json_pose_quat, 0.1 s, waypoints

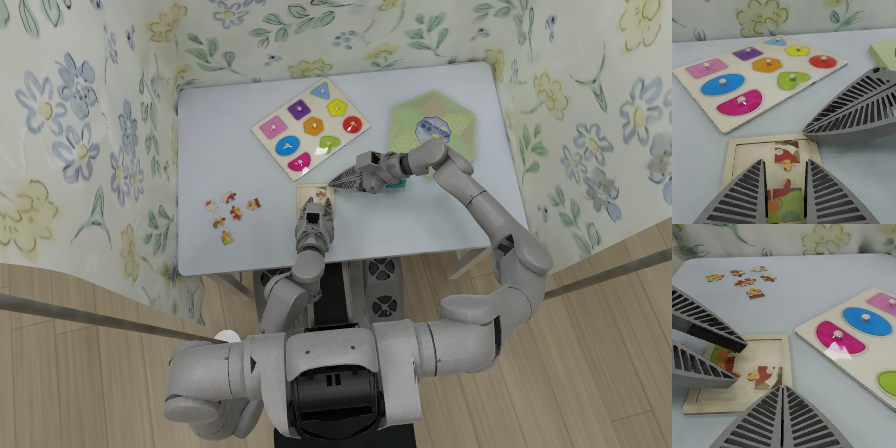R 494 -43 20, 10 78 -61, 99 -12 0, 0. L 440 3 32, 77 -13 -62, -16 -99 0, 37. Camera -11 -11 1272, 29 -2 -96, -10 -99 -1
{"right": {"position": [0.494, -0.043, 0.020], "rotation": [0.291, -0.673, -0.595, -0.329], "gripper": 0.000}, "left": {"position": [0.440, 0.003, 0.032], "rotation": [0.034, 0.897, -0.075, 0.434], "gripper": 0.037}}

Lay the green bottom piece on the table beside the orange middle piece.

{"right": {"position": [0.493, -0.045, 0.018], "rotation": [0.289, -0.675, -0.591, -0.333]}, "left": {"position": [0.440, 0.003, 0.030], "rotation": [0.038, 0.897, -0.082, 0.433], "gripper": 0.013}}
